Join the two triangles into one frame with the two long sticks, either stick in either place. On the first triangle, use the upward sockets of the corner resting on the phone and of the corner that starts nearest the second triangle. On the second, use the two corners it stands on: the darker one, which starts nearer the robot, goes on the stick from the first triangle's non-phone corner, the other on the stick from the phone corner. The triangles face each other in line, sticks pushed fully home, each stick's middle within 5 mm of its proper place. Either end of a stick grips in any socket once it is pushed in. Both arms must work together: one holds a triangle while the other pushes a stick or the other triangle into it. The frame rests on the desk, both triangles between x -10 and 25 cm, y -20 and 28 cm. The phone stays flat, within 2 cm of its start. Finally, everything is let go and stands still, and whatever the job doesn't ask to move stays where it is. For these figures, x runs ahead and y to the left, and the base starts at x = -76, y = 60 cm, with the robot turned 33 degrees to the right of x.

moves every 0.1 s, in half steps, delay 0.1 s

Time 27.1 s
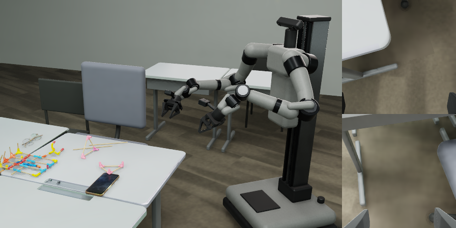C520 R490688754458554427413499549045e597652815 L536673676448579532561509579074e644637647

R481498481493480502500 L471448549499538497495
R492496487497490501500 L470444551499538497492
R496498492 L468442557501538498495
R499498496 L468444557501538498492
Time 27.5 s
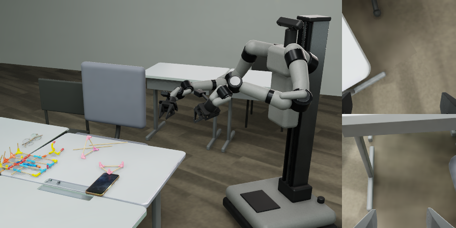C520 R487688752466550420408501540037e591649811 L532665686461581544580505560064e635626646

L472448554499536497495
L480462540498524499500
L483468532499520502495
L487476527501520498495
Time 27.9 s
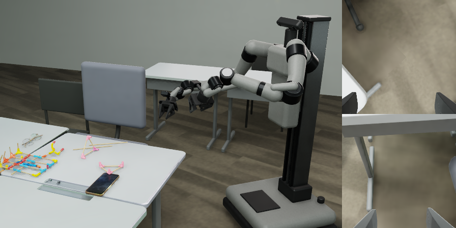C520 R487688751466550420408500539037e591649811 L528657695473581551590503543056e626619648

L487478527501518498500
L487476525499516502500
L491482522499514502500
L496490513498510499500
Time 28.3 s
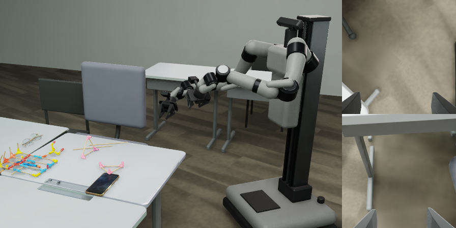C520 R487688751466550420408500539037e591649811 L526653699480581554594501534052e622617650

L494490511498508499500
L494488513500510500500
L492488516500510500500
L492488516498510499500
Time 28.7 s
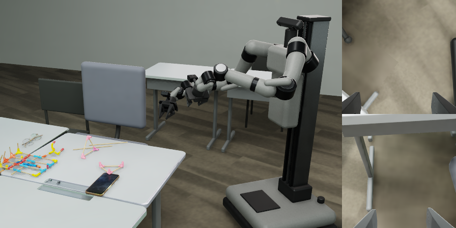C520 R487688751466550420408500539037e591649811 L525652701483581556596500529052e620616652

L494488513497508501500
L497492509499506502500
L499496504
hold
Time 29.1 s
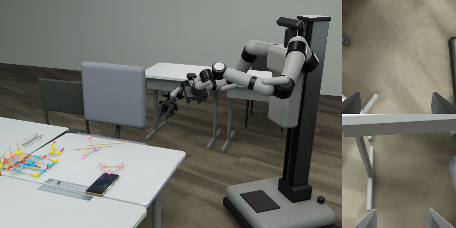C520 R487688751466550420408500539037e591649811 L524651702485582556596499526052e618615653

hold
hold
hold
hold
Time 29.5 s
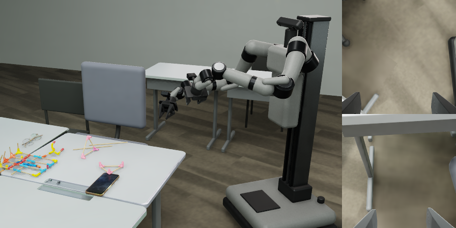C520 R487688751466550420408500539037e591649811 L524651703486582556597500526052e618615653

B505502499
B509504499
B514506499
B516508498
B517509498
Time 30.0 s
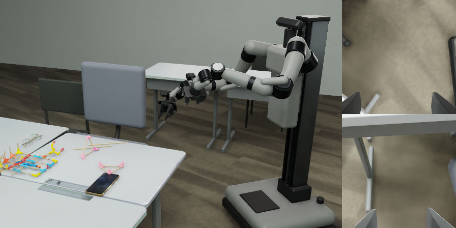C520 R485688750466550420408500539037e590649810 L523651702486582556597500525052e616615652

B517509498
B518509498
B518509498
B518509498
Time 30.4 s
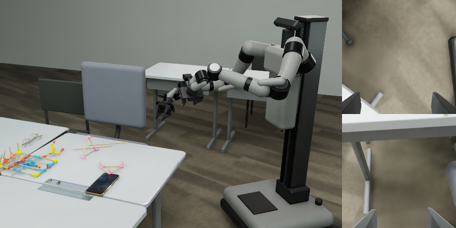C520 R482688747466550421408500540037e586649806 L519651699486582556597500525052e612615648

B518509498
B517509498
B517508498
B517508498
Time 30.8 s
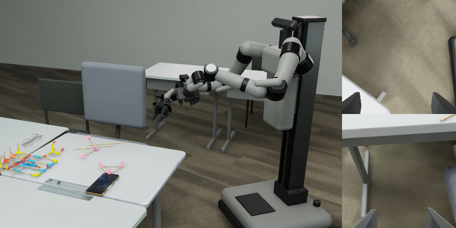C520 R478688744465550421408500540037e583649803 L515651696486582556597500524052e608615645

B517508498
B518509498
B518509498
B518509498
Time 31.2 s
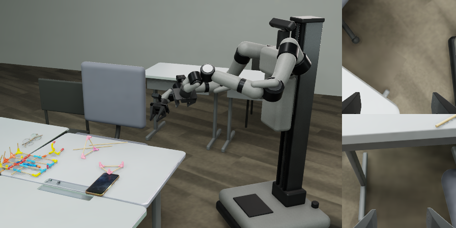C520 R474688742465550421409500540037e579649800 L511651693486582556597500524052e604615642

B518509498
B517509498
B517509498
B517508498
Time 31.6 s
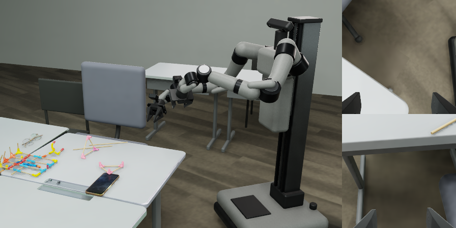C520 R471688739465550421409500541037e576649797 L507651690487582556597500523052e600615639

B517508498
B517508498
B518509498
B518509498
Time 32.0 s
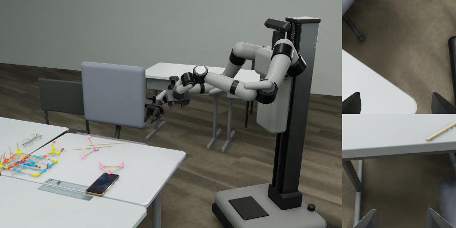C520 R467688736464550421409500541037e572649794 L503651687487582556597500523052e596615635

B518509498
B518509498
B517509498
B517509498
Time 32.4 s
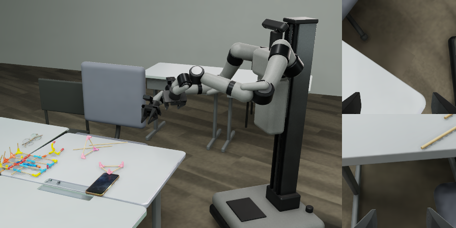C520 R463688734464550421409500541037e569649791 L499651684487582556597500523052e591615632

B517508498
B517508498
B518508498
B518509499
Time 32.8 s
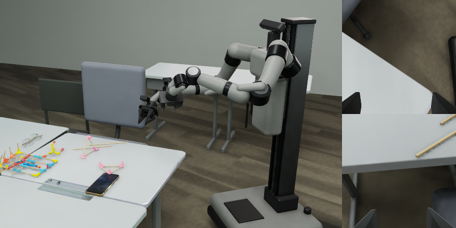C520 R459688731464550421409500542037e565649787 L495651682487582556597500522052e587615629

B518509498
B517509498
B517509498
B517509498
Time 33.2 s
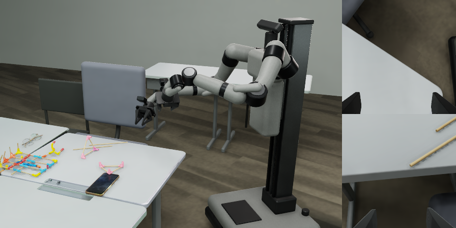C520 R456688728464550422409500542037e561649784 L491651679488582556598500522052e583615626

B517508498
B518508498
B518508498
B518509498
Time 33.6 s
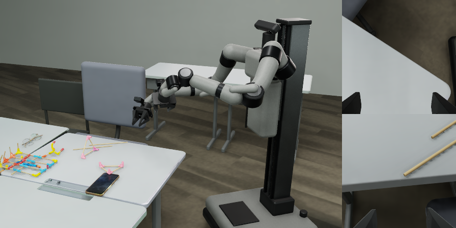C520 R452688726463550422409500543037e558649781 L487651676488582556598500522052e579615623

B517509498
B517509498
B517509498
B517509498
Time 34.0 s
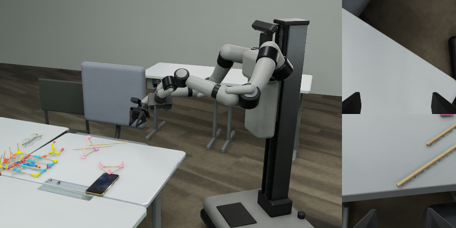C520 R448688723463550422410500543037e554649778 L483651673488582556598500521052e575615619

B518509498
B518509498
B518508498
B518508498
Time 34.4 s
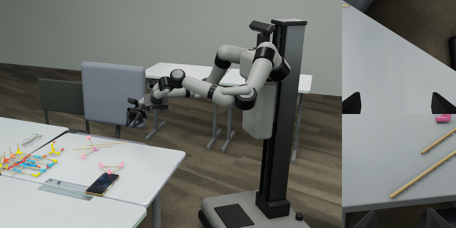C520 R444688720463550422410500543037e551649775 L479651670488582557598500521052e571615616

B517508498
B517509498
B517509498
B517509498
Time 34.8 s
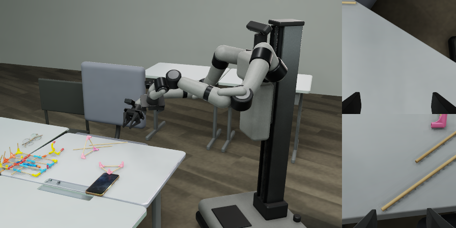C520 R440688718462550422410500544037e547649772 L475651668488582557598500520052e566615613

B518509498
B518509498
B518509498
B517509498
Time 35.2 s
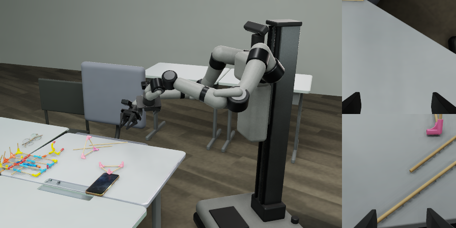C520 R437688715462550422410500544037e544649769 L471651665489582557598500520052e562615610

B517509498
B517508499
B517508498
B518508498
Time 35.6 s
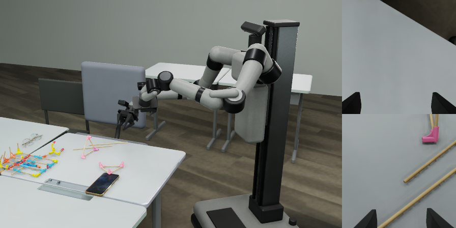C520 R433688712462550422410500544037e540649766 L467651662489582557598500520052e558615607

B518509498
B518509498
B517509498
B517509498
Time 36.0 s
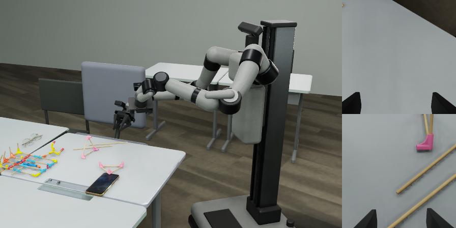C520 R429688710461550423410500545037e536649763 L463651659489582557598500519052e554615604

B517509498
B517509498
B518509498
B518508498
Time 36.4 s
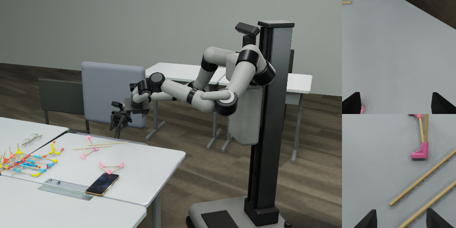C520 R425688707461550423411500545037e533649760 L459651657489582557598500519052e549615601

B518508498
B517508498
B517509498
B517509498
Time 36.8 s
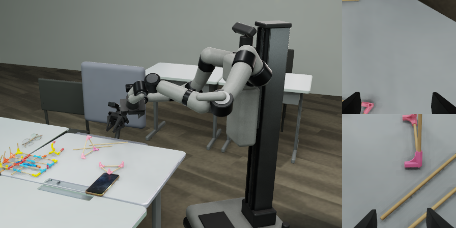C520 R421688705461550423411500545037e529649757 L455651654490582557598500518052e545615598

B517509498
B518509498
B518509498
B518509498
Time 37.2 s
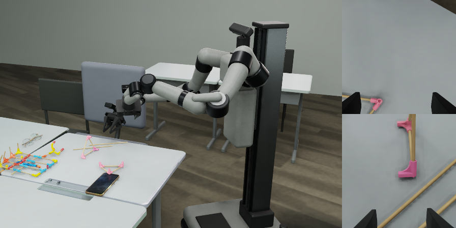C520 R417688702461550423411500546037e525649754 L451651651490582557598500518052e541615595

B517509499
B517509499
B513506499
B508504499
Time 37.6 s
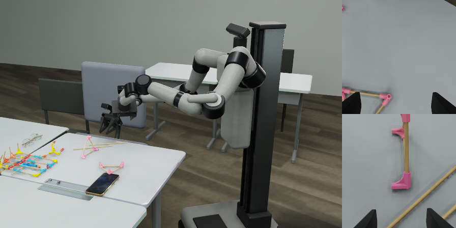C520 R413688699460550423411500546037e522649751 L447651648490582557598500518052e537615592

hold
hold
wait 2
R496504493
R491512485
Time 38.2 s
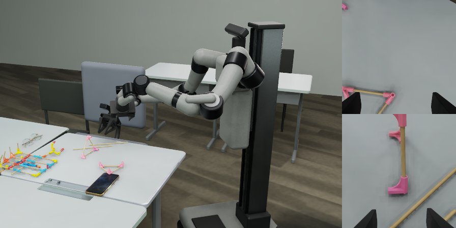C520 R412688698460550423411500546037e520649749 L446651648490582557598500518052e535615591

R481528470
R474536463
R483520471
R484510473
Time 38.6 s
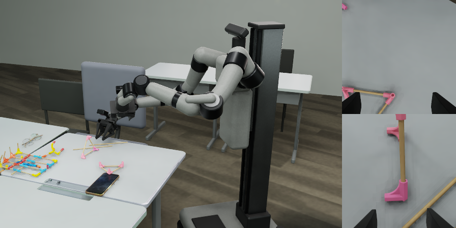C520 R409695693461550423411501545037e516649744 L446651648490582557598500518052e535615591

R479512476
R481516477500500502500
R488512474
R488508481
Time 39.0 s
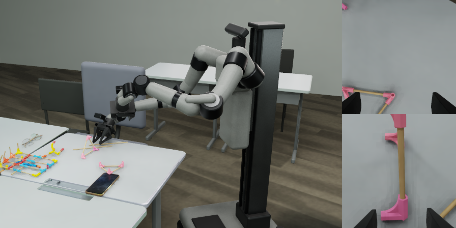C520 R406698689461550423411500545037e513648738 L446651648490582557598500518052e535615591

R490504483
R491504485
R492504490
R492506492
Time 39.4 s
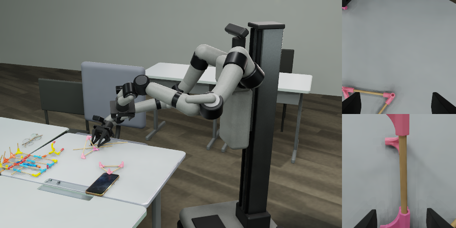C520 R405699686461550422410500545037e510647734 L446651648490582557598500518052e535615591

R490504491
R492502492
R493498494
R496496501
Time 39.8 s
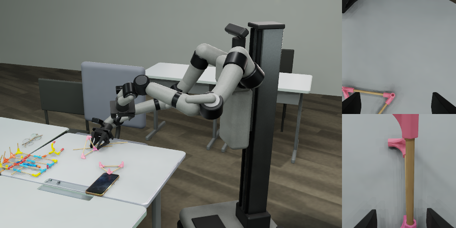C520 R405701683462550422410501544037e509646732 L446651648490582557598500518052e535615591

R495498505
R496500507
R497498505
R497496505
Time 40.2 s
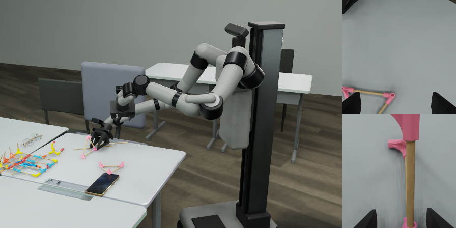C520 R404701683462550422410500544037e508646731 L446651648490582557598500518052e535615591

R497498505
R497496503
hold
hold
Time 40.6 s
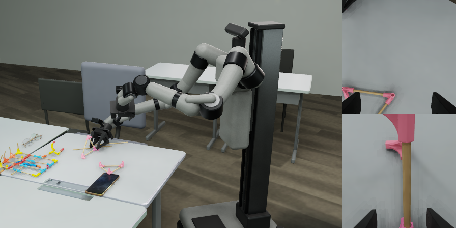C520 R404701683461550422410500545037e508646731 L446651648490582557598500518052e535615591

hold
R498498501
R495498505
R497498505
R499494498
R499496496
R501496496
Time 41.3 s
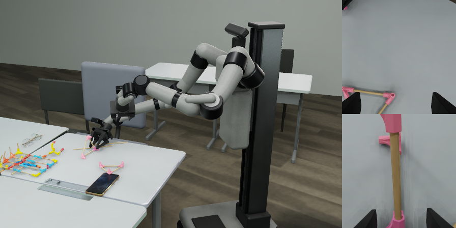C520 R403701685460550423411500546037e508645731 L446651648490582557598500518052e535615591

R501496496
R501498496
R501498496
R501498496
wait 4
R502498500500500500464
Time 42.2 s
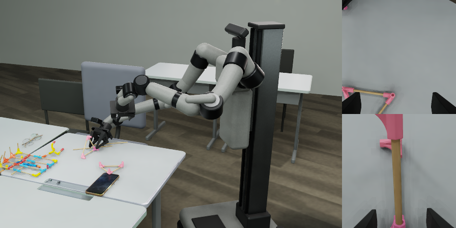C520 R403701684461550423411500545037e507645731 L446651648490582557598500518052e535615591

R500498500500500500464
R500498502500500500479
R500498500500500500495
R502500500500500500495
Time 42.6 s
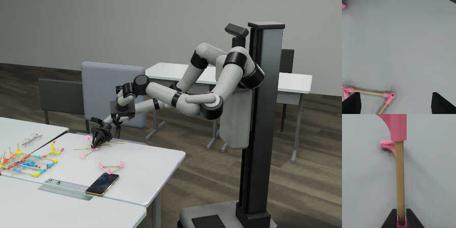C520 R403701684461550423411500545007e508645731 L446651648490582557598500518052e535615591

R502500500500500500495
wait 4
R500490500
R500484500
R516480500500492500495
R536486495500482498495
R556498489500472498494 L500504502
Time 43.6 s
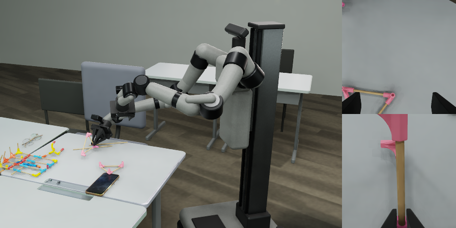C520 R404697683463549421409498541007e509646733 L446651648490582557598500518052e535615591

R566504490500468498494 L499510506
R571504487500464498494 L497522514
R571502487500464500494 L497530520
R569498486500464500494 L497538522
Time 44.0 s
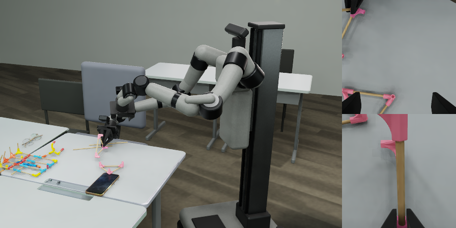C520 R417697680483550415402499520007e512647739 L445652649490582557599500517052e535616592

R572500485500464500494 L497540520
R569500486500466500494 L495538519
R561500488500470500494 L496532517
R541500492500478498494 L497524514
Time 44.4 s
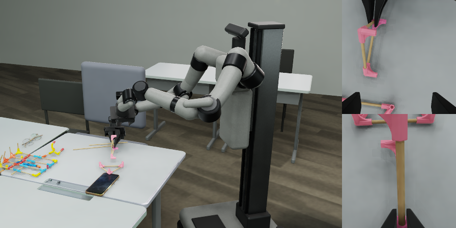C520 R431697677504550414400499495007e514648742 L445659653491582557599499517052e534619594

R531506493500484500494 L497526514
R526510494500486500494 L496528516
R519512497500490498494 L498526516
R511510499 L499522512
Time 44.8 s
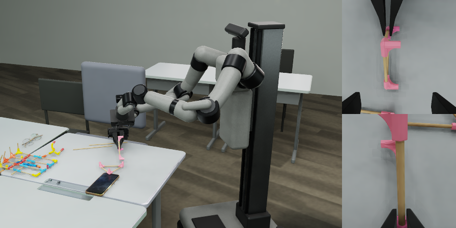C520 R437698676513550414401499484007e515648743 L444664655491582557599499517052e533621595

R505506497 L496516509
R503506497 L498518510
R502508499 L498518510
R502506499 L498516508
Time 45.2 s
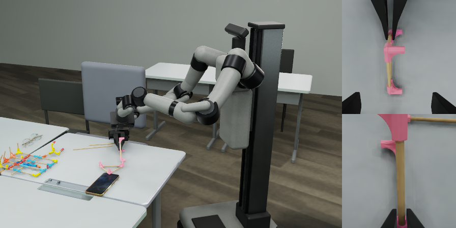C520 R438700676514550415401500483007e515648742 L444667657491582557599499517052e532623597

L498516508
L500516508
L500512508
L499508504
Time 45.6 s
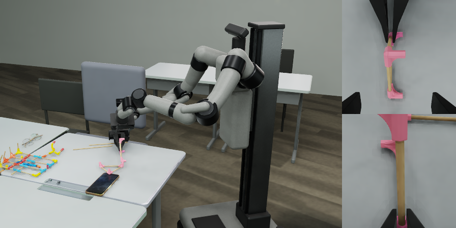C520 R438701676515550414401500483007e514648742 L444669658491582557599499517052e532624598

Re495490503 L498504501
Re495490505
hold
R497498503
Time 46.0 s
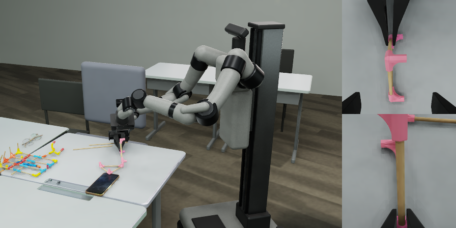C520 R438701675516550415402500481007e514647742 L444669658491582557599499517052e532624598

R497498503
hold
hold
hold
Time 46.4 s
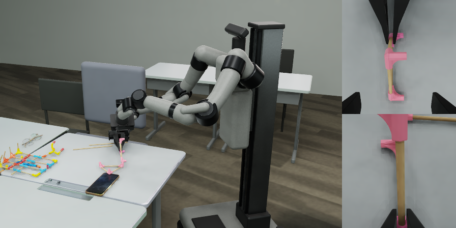C520 R438701675515550415402500482007e514647742 L444670658490582557598500517052e532624598

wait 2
L498510508
L496522517
L495538530
L493540535500500500500
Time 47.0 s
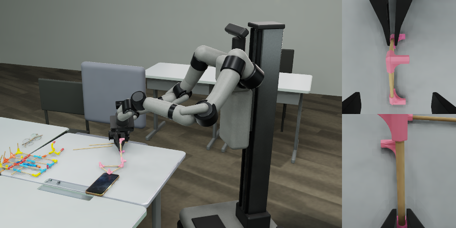C520 R438701675515550415402500482007e514647742 L443673660490582556598500518052e531626600

L494534532
L497516520
L497512514
L495514513
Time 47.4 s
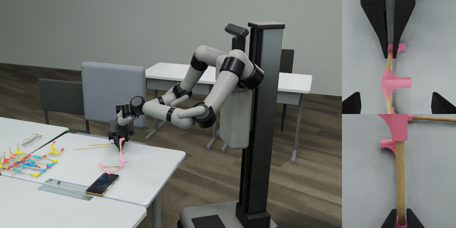C520 R438701675515550415402500482007e514647742 L442679665490582556598500518052e530629604

L498518516
L501514515
L498510510
L496506507
